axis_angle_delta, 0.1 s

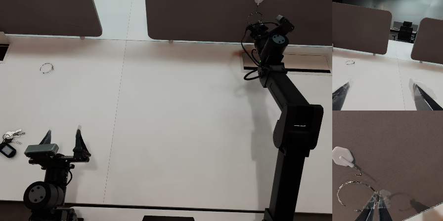R 709 -316 183, 99 1 -10, -6 -78 -62, 4. L 244 312 199, 100 5 3, 5 -99 14, 86. Camera -2 17 875, 44 0 -90, 3 -100 1

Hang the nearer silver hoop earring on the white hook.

right position: 1.1 -0.1 0.2; rotation: 0.55 -0.82 -0.14 0.9; gripper: 0.0
left position: 0.0 0.0 0.0
